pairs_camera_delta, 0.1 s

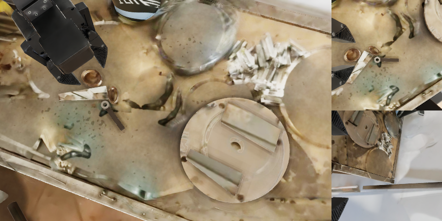R 240 173 492, 13 -60 79, 99 5 -12, 103. L -131 -70 729, 23 41 88, -80 59 -7, 43. Camera 707, -12 -28 -95

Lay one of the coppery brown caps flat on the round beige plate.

L: position x=+2 y=+9 z=+18 rotation rx=-0.1 ry=-0.7 rz=+0.0
